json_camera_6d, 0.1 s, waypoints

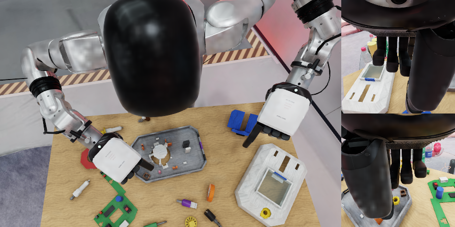R -96 131 625, 21 14 97, 79 56 -25, 70, tips 9 65 198, -10 193 197, -14 78 131, -32 80 122, -51 87 115. L 250 36 596, -23 11 97, 58 -78 23, 105, tips -41 -54 175, -68 -221 172, -50 -79 119, -66 -79 108, -83 -84 96. Camera 895, 0 -40 -92
{"right": {"position": [-0.096, 0.131, 0.625], "rotation": [0.576, -0.817, -0.007, 0.791, 0.560, -0.249], "gripper": 0.070, "thumb": [0.009, 0.065, 0.198], "index": [-0.010, 0.193, 0.197], "middle": [-0.014, 0.078, 0.131], "ring": [-0.032, 0.080, 0.122], "little": [-0.051, 0.087, 0.115]}, "left": {"position": [0.250, 0.036, 0.596], "rotation": [-0.781, -0.614, -0.116, 0.579, -0.781, 0.233], "gripper": 0.105, "thumb": [-0.041, -0.054, 0.175], "index": [-0.068, -0.221, 0.172], "middle": [-0.050, -0.079, 0.119], "ring": [-0.066, -0.079, 0.108], "little": [-0.083, -0.084, 0.096]}}

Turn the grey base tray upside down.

{"right": {"position": [-0.080, 0.127, 0.631], "rotation": [0.565, -0.825, -0.003, 0.801, 0.549, -0.239], "gripper": 0.066, "thumb": [0.009, 0.065, 0.198], "index": [-0.010, 0.193, 0.197], "middle": [-0.014, 0.078, 0.131], "ring": [-0.032, 0.080, 0.122], "little": [-0.051, 0.087, 0.115]}, "left": {"position": [0.250, 0.036, 0.596], "rotation": [-0.786, -0.608, -0.112, 0.573, -0.785, 0.236], "gripper": 0.105, "thumb": [-0.041, -0.054, 0.175], "index": [-0.068, -0.221, 0.172], "middle": [-0.050, -0.079, 0.119], "ring": [-0.066, -0.079, 0.108], "little": [-0.083, -0.084, 0.096]}}
